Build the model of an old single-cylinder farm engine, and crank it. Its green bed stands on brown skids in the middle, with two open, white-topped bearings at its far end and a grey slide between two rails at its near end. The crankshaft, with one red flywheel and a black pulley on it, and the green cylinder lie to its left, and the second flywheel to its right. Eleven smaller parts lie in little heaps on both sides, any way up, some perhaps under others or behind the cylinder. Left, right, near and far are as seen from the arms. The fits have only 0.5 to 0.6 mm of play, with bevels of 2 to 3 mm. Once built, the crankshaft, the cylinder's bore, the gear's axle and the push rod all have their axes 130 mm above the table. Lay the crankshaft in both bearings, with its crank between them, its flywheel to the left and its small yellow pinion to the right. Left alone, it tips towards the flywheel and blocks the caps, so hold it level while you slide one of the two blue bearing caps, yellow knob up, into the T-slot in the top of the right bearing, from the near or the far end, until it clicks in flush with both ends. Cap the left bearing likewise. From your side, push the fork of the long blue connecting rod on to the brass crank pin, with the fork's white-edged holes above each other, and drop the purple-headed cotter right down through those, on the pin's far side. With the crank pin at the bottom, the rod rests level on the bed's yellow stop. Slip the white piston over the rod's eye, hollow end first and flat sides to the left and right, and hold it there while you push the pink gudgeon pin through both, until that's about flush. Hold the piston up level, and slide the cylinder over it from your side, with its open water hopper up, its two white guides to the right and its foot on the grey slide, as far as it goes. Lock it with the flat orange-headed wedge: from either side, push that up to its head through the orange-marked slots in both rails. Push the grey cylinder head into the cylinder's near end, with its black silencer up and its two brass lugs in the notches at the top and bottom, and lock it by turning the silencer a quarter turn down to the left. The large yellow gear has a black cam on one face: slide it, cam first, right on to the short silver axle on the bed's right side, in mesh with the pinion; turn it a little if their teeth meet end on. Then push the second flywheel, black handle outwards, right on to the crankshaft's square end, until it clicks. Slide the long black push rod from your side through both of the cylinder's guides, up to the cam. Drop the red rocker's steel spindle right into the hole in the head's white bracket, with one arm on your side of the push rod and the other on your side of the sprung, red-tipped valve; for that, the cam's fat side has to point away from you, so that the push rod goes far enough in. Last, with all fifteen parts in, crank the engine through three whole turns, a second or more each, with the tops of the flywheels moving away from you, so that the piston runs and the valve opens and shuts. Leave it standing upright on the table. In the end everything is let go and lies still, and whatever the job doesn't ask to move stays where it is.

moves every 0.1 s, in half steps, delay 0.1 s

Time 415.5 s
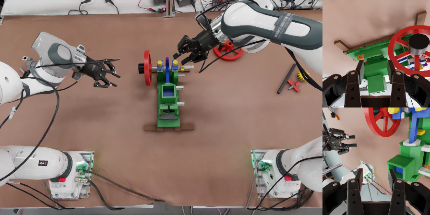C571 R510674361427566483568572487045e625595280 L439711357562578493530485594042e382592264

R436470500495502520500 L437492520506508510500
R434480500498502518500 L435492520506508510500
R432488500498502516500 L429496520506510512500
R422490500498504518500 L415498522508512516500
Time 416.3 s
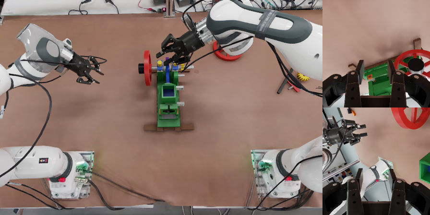C571 R493671359419555480559578478045e619598285 L417713362546588494539486591042e381592264

R460508503506502508500 L431496518508512510500
R464508503506500508500 L429498518508512510500
R468508503508500506500 L423500520510514514500
R470508503508500506500 L411502522510516516500
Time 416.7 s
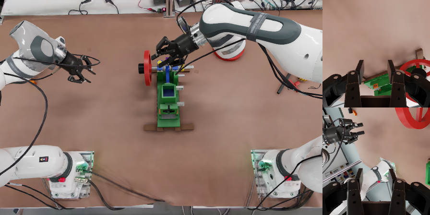C571 R488674358418554480558579478045e616599286 L406715364538592494544487589042e380592264

R474504505508500506500 L431500520510514512500
R480500505506500506500 L429502520510514510500
R486496508506502504500 L421504520510514512500
R490492508506502504500 L409508522510516516500
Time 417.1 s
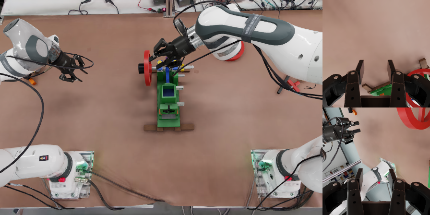C571 R486675358418554480558579478045e614600287 L393715366529596496550488586042e379591264

R492492506506502504500 L428506516508512512500
R492492504506500504500 L428508516506512510500
R492492504506500504500 L421512518506514512500
R492492504506500504500 L407516520508514514500
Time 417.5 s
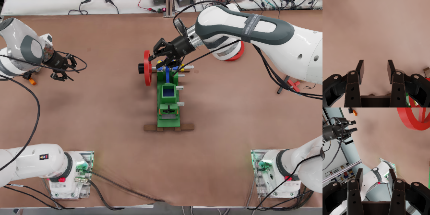C571 R486675358418554480557579478045e614600287 L383716367522597498553489584042e379591264

R492494504506500504500 L427516518506512510500
R492494504506500504500 L426520516504512508500
R494494504506500504500 L420526516504512510500
R494496504506502504500 L407530520504514512500
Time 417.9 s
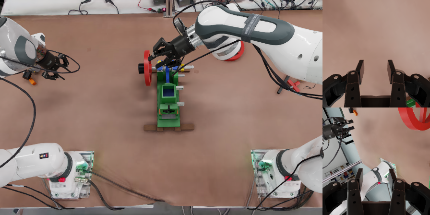C571 R485674358418554480557579478045e614600287 L372716369516599501557490582042e378591265

R494496504504502504500 L426528516504512508500
R494496504504500504500 L424530516502512508500
R496498502 L417530518502512510500
R496498502 L405532521504512512500
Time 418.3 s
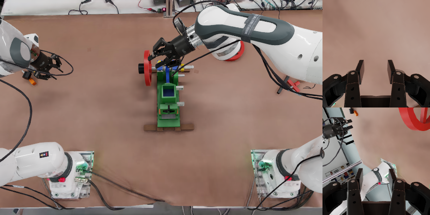C571 R485674358418554481557579478045e614600287 L361718370509600503560492580042e376592267

R496498502 L425528520502510508500
R496496502 L421530520502510506500
R496496502 L417530522502512506500
R496498502 L403532525502512508500
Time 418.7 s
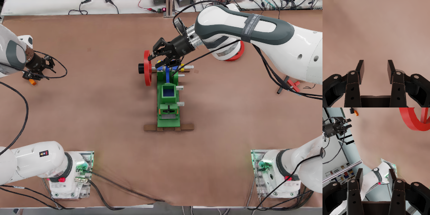C571 R485674358418553481557580479045e614600287 L350720371504600505562493578042e375592270

R496498502 L421528524500510506500
R498498502 L417530526500508506500
R498498502 L413534528500510506500
R498498502 L401536529500510506500
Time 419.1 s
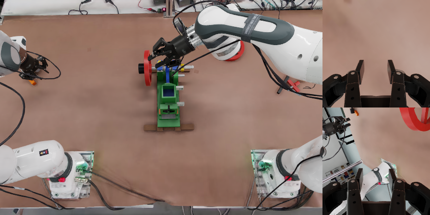C571 R485674358418553481557580479045e614600287 L339722372501600507564494577042e372593273

R498498502 L419534524498508504500
R498498502 L415538524498508504500
L411540528498508506500
L401544529500510506500
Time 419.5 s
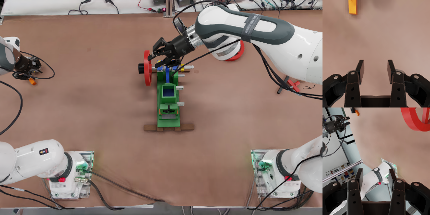C571 R485674358417553481556580480045e614600287 L328725374498600508565495576042e369594278

L417538524498508504500
L415544524498508504500
L411548528498508504500
L401552529500508506500
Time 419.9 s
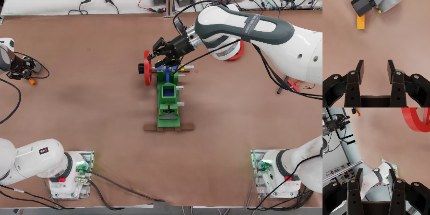C571 R485674358417553481556581480045e614600287 L317729376496600509566496575042e365596284

L419546526498508504500
L419556526498508504500
L423560528498508502500
L425562528498508502500
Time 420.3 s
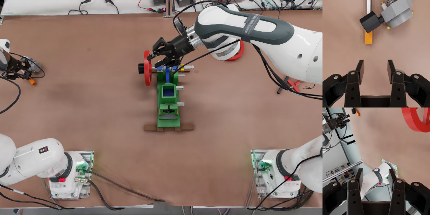C571 R485674358417553481556581480045e614600287 L307733379494599509567497574042e361599290

L439554522498506502500
L453556521
L468554517
L474554515
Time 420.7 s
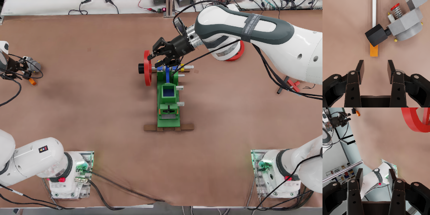C571 R485674359417553481556581480045e614600287 L301740381492599509568499573042e357602296

L476550513
L476542511
L478538509
L480538509
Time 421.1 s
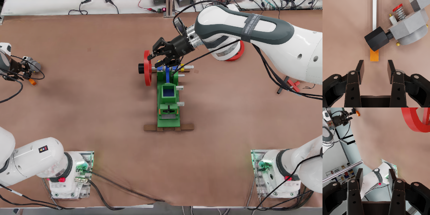C571 R485674358417553481556581480045e614600287 L300743381492599508568499573042e356604299

L484538510
L484540510
L486542510
L486536510
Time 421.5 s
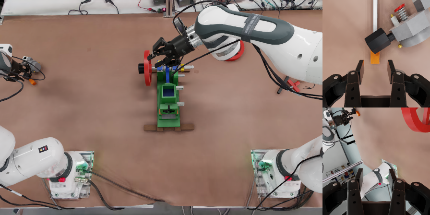C571 R485674358417553481556581480045e614600287 L300746381492599508568499573042e355605300

L486530510
L486526508
L488522508
L488520508
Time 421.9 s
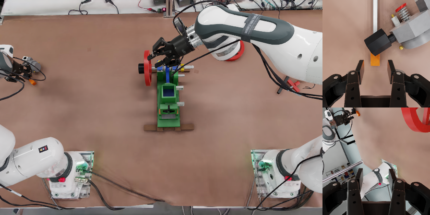C571 R485674358417553481556581480045e614600287 L299748382492599508569500573042e355606302

L492516506
L494514506
L494514506
L494514506
L494514504
L494514504
L494514504
L494514504
L494514504
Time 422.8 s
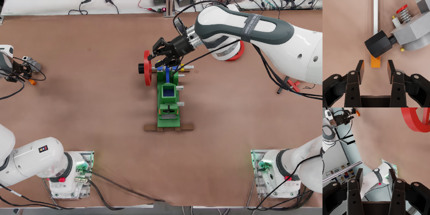C571 R485674358417553481556580480045e614600287 L299748382492599508569499572042e354607302

L494512504
L494510504
L496506502
L498502502
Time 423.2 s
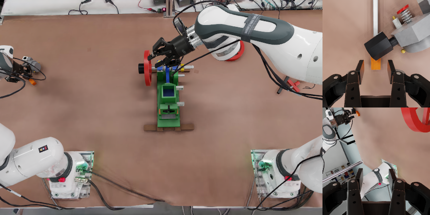C571 R485674358417553481556580480045e614600287 L298750382493599508569499572042e353608303

hold
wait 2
L498504500502500502500
L498508502
L498516500
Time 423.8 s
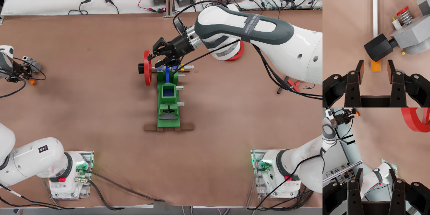C571 R485674358417553481556580480045e614600287 L298750383493599509569498572042e353608304

L500522498
L500526498
L500526500
L500526500
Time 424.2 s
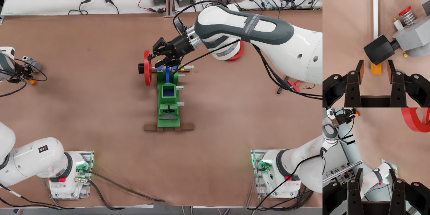C571 R485674358417553481556580480045e614600287 L297753383492599509569499572042e352610306

L500524502
L500522504
L500520504
L500516504
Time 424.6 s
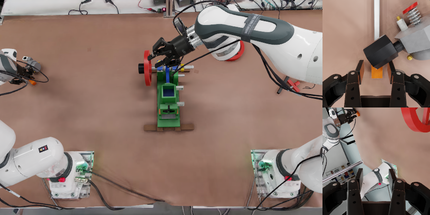C571 R485674358417553481556580480045e614600287 L297757382492599509569499572042e351611307

L500516504
L502516504
L502514504
L502510504
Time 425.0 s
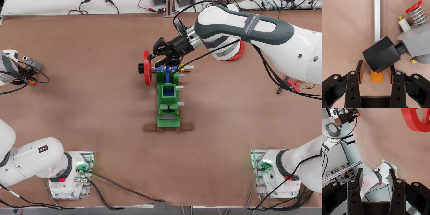C571 R485674358417553481556580480045e614600287 L297759383492599509569499572042e351613309

L502506504
L504502504
L504500504
L504498502
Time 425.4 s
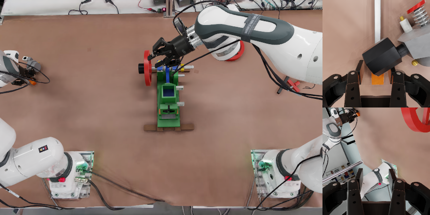C571 R485674358417553481556580480045e614600287 L297760383492599509569499572042e351613309

L504500502
L504500502
L504500502
L504500502
L504500502
L504500500
L504500500
L504500500
L504500500500498500460
L504500500500498500460
L502500500500498500460
L502500500500498500477
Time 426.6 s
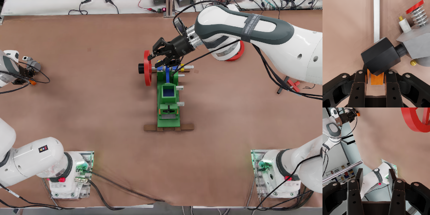C571 R485674358417553481556580480045e614600287 L297760383492599509569499572021e351613309

L502500500500498500480
L502500500500498500480
L502500500500498500480
hold
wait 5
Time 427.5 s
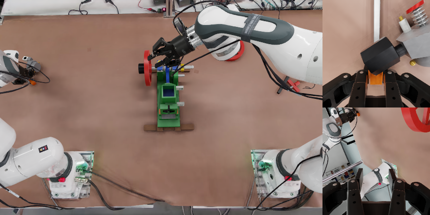C571 R485674358417553481556580480045e614600287 L297760383492599509569499573021e351613309

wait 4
L496496490
L492492482
L485486468
L475478455
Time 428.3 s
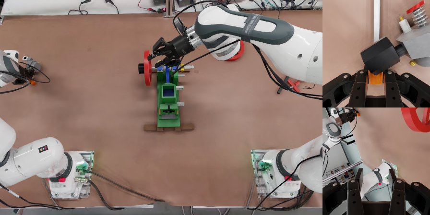C571 R485674358417553481556580480045e614600287 L296760383492599509568499573021e350613309

L470466435500498498490
L468452417
L493422404502494494490
L521392401502490492490
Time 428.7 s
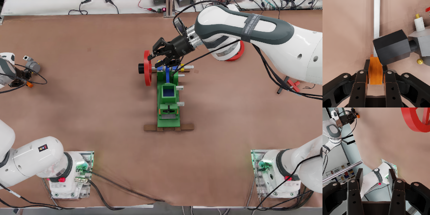C571 R485674358417553481556580480045e614600287 L292759377492599509566498575021e350611305

L564366408504486490490
L566388428502490490490
L588386432502486490490
L606392439502482486490
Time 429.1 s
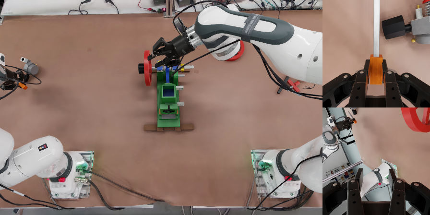C571 R485674358417553481556580480045e614600287 L297744369496599510561495579021e356602293

L624390443502476484490
L637388450502472482490
L605414457502478486490
L607416459502476484490
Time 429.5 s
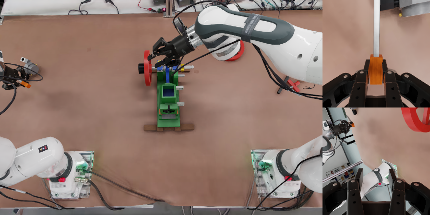C571 R485674358417553481556581480045e614600287 L313731365502599510549490587021e364595280

L601430463500476484490
L603434469500476484490
L603436473500476484490
L579450476500484490490
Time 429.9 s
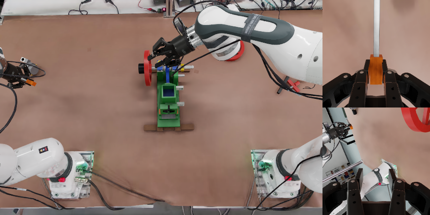C571 R485674358417553481556580480045e614600287 L327723363509599510537487592021e370592270

L577452476498484490490
L581452476498482488490
L593448476496478486490
L573456478498484490490
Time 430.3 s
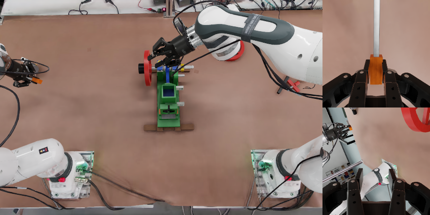C571 R485674358417553481556580480045e614600287 L338718363514599509527487595021e374592265

L575456478498484490490
L581456478496482488490
L591454478494478486490
L571462480496484490490
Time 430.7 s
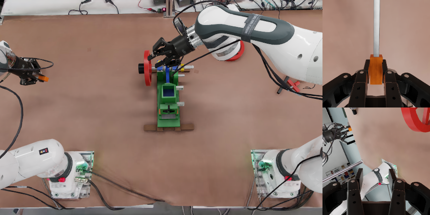C571 R485674358417553481556580480045e614600287 L349714363519598508517489598021e376591260

L573460482496484492490
L579460482496484490490
L591458482494482488490
L573462482496486492490
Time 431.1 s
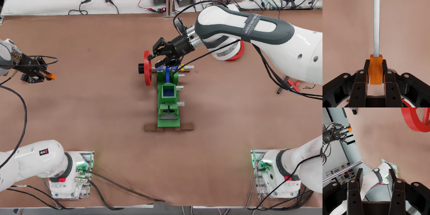C571 R485674358417553481556580480045e614600287 L361710363524597507508491599021e378591257

L573462482494486492490
L577462482492484492490
L586458484490482490490
L570462488494486492490
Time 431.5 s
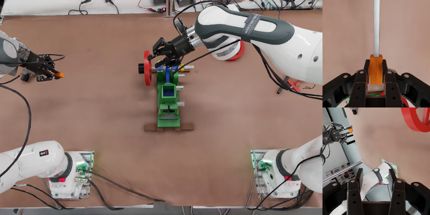C571 R485674358417553481556580480045e614600287 L372708363528596505499495600021e380592255

L572460490494488492490
L574458492492486492490
L584456490488484492490
L566460492492488494490
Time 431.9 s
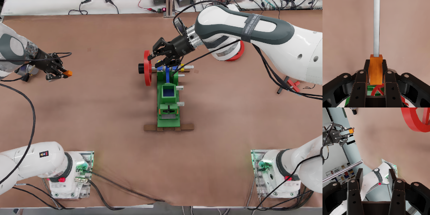C571 R485674358417553481556580480045e614600287 L384705363532595502492500600021e381592254

L570458492490488494490
L574456492488486492490
L582454490486484492490
L564460492490488494490
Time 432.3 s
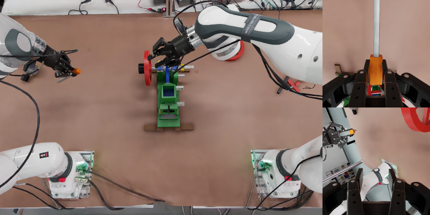C571 R485674358417553481556580480045e614600287 L397700363536593499485508599021e382592254

L566460492488488494490
L570460490484486494490
L582456490480482491490
L564464494486488494490
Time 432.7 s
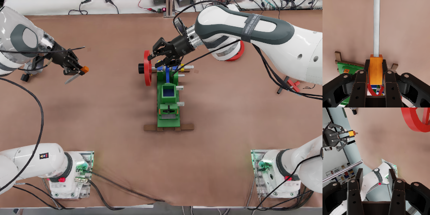C571 R485674358417553481556580480045e614600287 L407697363539592495478514597021e383592254

L566464496484488496490
L568464496482488496490
L580460494478486495490
L564468498482490496490
